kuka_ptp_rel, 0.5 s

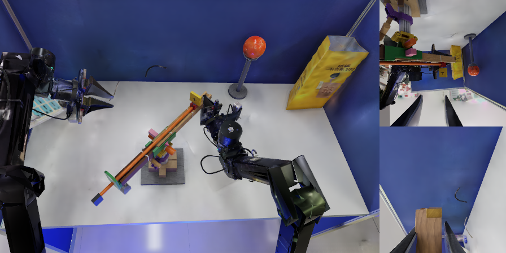R joints 21 112 57 58 4 89, 529 -126 190, 96 26 0, 1 -1 -100, 26. L joints 0 129 143 -93 60 -96, 455 160 274, 10 -86 -50, 99 8 7, 23. Camera -2 9 853, 54 -10 -84, -6 -99 8

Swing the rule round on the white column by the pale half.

R: PTP_REL {A1 0.47, A2 -0.98, A3 -0.73, A4 -0.55, A5 1.42, A6 0.03}
R: GRIP(19.8)
L: GRIP(23.9)
